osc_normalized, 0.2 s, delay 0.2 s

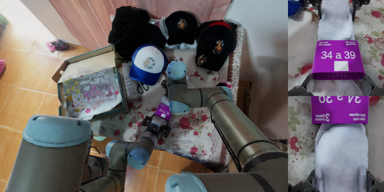R 497 -64 32, 7 -2 -100, 28 96 0, 75. L 339 -19 17, 67 -19 -72, -28 -96 0, 80. Camera 200 -47 868, 28 16 -95, 20 -97 -11

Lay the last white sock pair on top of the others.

[-0.007, 0.003, 0.003, 0.002, -0.003, 0.014, -1.00, 0.000, 0.000, 0.000, 0.000, 0.000, 0.000, -0.84]
